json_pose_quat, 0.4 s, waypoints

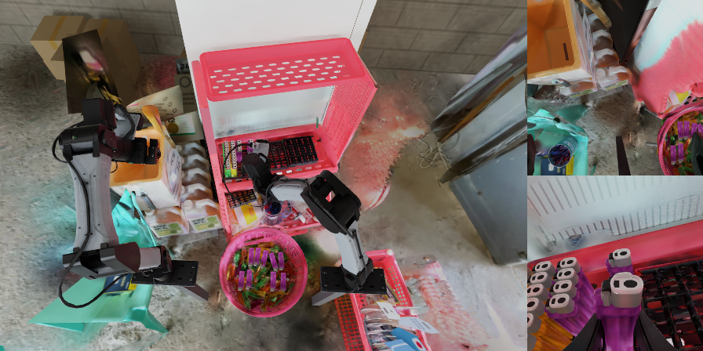R 425 44 85, 89 23 -40, 15 -96 -23, 21. L 272 347 303, 47 -2 -88, -2 -100 1, 98. Camera -161 -19 981, 48 2 -88, 4 -100 0
{"right": {"position": [0.425, 0.044, 0.085], "rotation": [0.138, -0.837, 0.000, -0.530], "gripper": 0.021}, "left": {"position": [0.272, 0.347, 0.303], "rotation": [0.009, 0.970, -0.008, 0.243], "gripper": 0.098}}

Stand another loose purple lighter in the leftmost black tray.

{"right": {"position": [0.430, 0.045, 0.076], "rotation": [0.132, -0.837, 0.002, -0.531], "gripper": 0.015}}
